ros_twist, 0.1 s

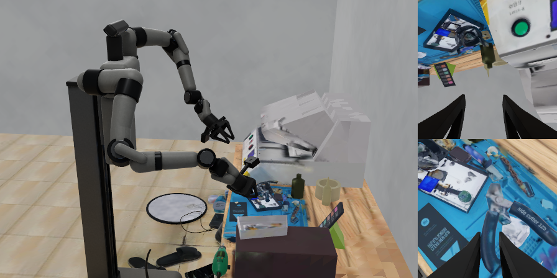R 538 -205 115, 53 48 -70, 73 -68 8, 19. L 424 126 204, 75 -26 -61, 42 90 13, 40. Camera 562 -1744 889, -11 93 -34, 99 12 0

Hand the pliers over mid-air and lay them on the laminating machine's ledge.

right_twist: {linear: {x: -0.081, y: 0.116, z: 0.053}, angular: {x: -0.02, y: -0.22, z: 1.33}}
right_gripper: {position: 0.000}
left_twist: {linear: {x: -0.087, y: -0.152, z: 0.051}, angular: {x: 0.17, y: -0.10, z: -0.88}}
left_gripper: {position: 0.040}
